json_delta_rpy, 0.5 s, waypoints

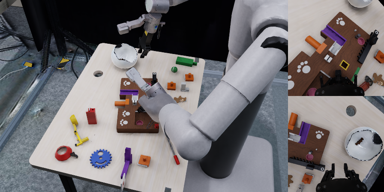R 439 -200 138, 27 6 -96, 54 -84 10, 26. L 361 33 42, 30 -50 -81, -61 -75 24, 0. Camera 167 853 984, 17 -67 -72, -97 -24 0

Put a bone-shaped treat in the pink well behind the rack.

{"right": {"position": {"x": 14.2, "y": -0.6, "z": 3.7}, "rotation": {"roll": 4.8, "pitch": -2.1, "yaw": -20.2}, "grip": 0.36}, "left": {"position": {"x": -2.4, "y": 1.3, "z": -2.8}, "rotation": {"roll": 0.4, "pitch": 0.4, "yaw": 0.0}}}
